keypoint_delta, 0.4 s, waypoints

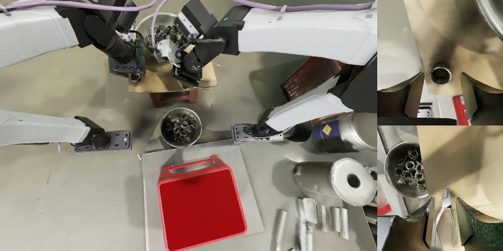R 4 449 284, -54 84 1, 2 0 100, 34. L -178 441 307, 1 92 38, 100 -1 2, 59. Camera 740, 4 97 25, 100 -4 0

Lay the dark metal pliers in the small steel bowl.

R501499501502502508505502499 L500505501491503495500501494
